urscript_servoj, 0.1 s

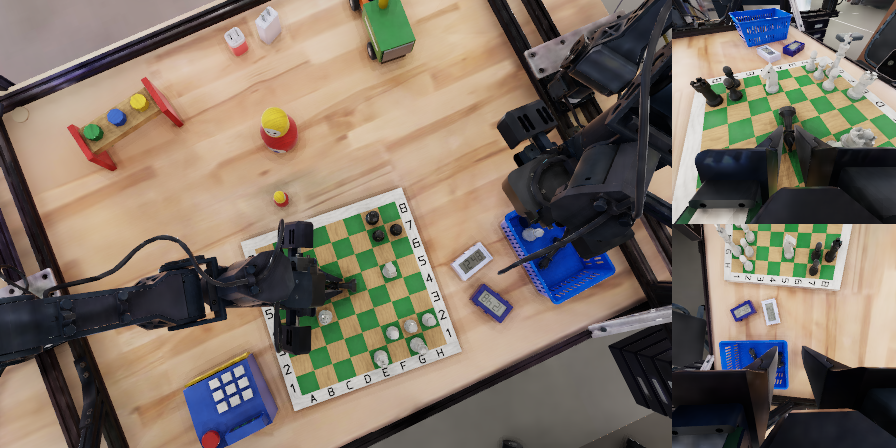R joints 32 72 60 -63 -1 31, -134 -250 151, -14 22 -97, 99 2 -13, 27. L joints -13 111 44 28 10 8, -131 28 27, -34 -71 -61, -90 43 0, 13. Camera -115 16 704, 10 -5 -99, -42 -91 0
servoj([0.5537, 1.2604, 1.0462, -1.1014, -0.0160, 0.5451]) # right
rq_move(170) # right
servoj([-0.2235, 1.9370, 0.7700, 0.4911, 0.1735, 0.1357]) # left
rq_move(214) # left

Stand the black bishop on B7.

servoj([-0.2223, 1.8739, 0.7840, 0.4133, 0.1748, 0.1367]) # left
rq_move(252) # left
